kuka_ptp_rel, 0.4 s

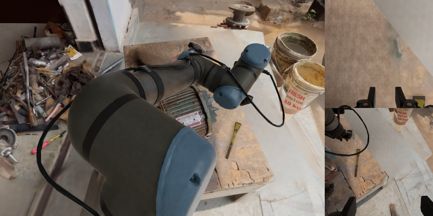R joints -73 -54 -110 -78 83 15, 376 -277 439, 49 1 -87, 1 -100 0, 87. L joints -103 -127 -81 -52 94 -11, 702 -59 83, 20 1 -98, -3 -100 -2, 30. Camera 137 -13 781, 51 23 -83, 42 -91 0

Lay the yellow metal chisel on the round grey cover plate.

R: GRIP(87.5)
L: PTP_REL {A1 -4.94, A2 0.41, A3 -4.81, A4 -4.63, A5 -2.87, A6 -5.12}
L: GRIP(30.5)
